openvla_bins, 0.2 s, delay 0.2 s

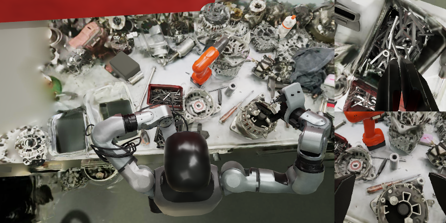R 328 -42 717, -35 -49 80, 91 -40 16, 82. L 4 70 878, 10 36 93, -94 34 -3, 3. Camera 958, 0 -30 -95

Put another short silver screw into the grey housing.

128 128 128 128 128 128 255 128 128 128 128 128 128 0
